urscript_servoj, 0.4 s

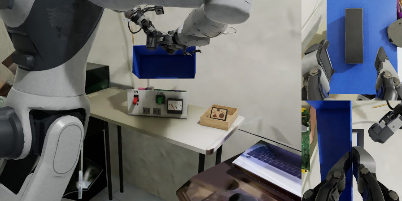R joints -5 -13 -8 -118 -101 -6 -21, 402 -115 306, 38 87 -33, 31 22 92, 2. L joints -30 -62 36 -88 -38 -19 -23, 479 -31 333, 14 -76 -63, -80 -46 38, 67. Camera -517 -756 445, 75 58 -32, 61 -79 0
servoj([-0.0846, -0.2254, -0.1401, -2.0512, -1.7571, -0.1060, -0.3706]) # right
rq_move(251) # right
servoj([-0.5187, -1.0772, 0.6199, -1.5345, -0.6573, -0.3374, -0.3960]) # left
rq_move(113) # left

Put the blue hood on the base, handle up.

servoj([-0.0850, -0.2248, -0.1404, -2.0507, -1.7574, -0.1048, -0.3715]) # right
rq_move(255) # right
servoj([-0.4998, -1.1016, 0.6175, -1.5161, -0.6516, -0.3391, -0.3837]) # left
rq_move(127) # left
